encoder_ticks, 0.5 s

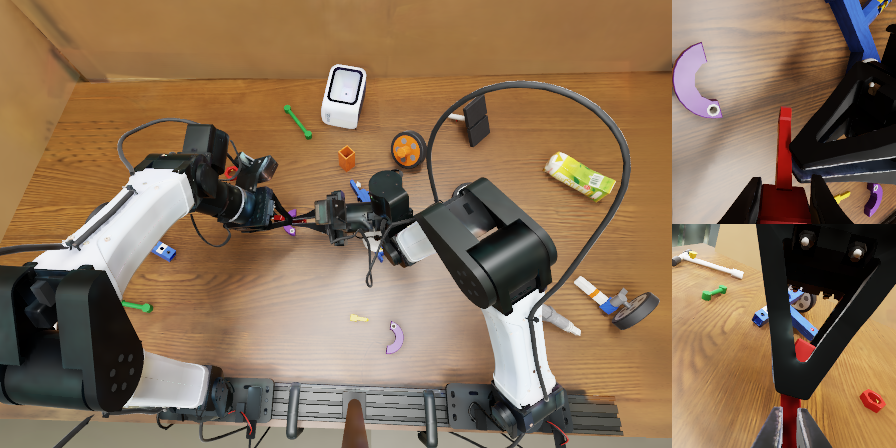R joints 32 129 53 64 -59 -32, 314 116 103, -4 100 -9, 93 7 37, 9. L joints -2 95 62 -49 32 2, 309 146 120, 11 -54 -83, -15 -84 53, 21. Camera 42 6 748, 38 5 -92, 2 -100 -5
2409,3521,2649,2779,1373,1689,9,2024,3125,2757,1490,2411,2065,21

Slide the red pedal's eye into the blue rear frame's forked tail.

2409,3524,2648,2795,1372,1698,19,2024,3125,2757,1488,2410,2062,1
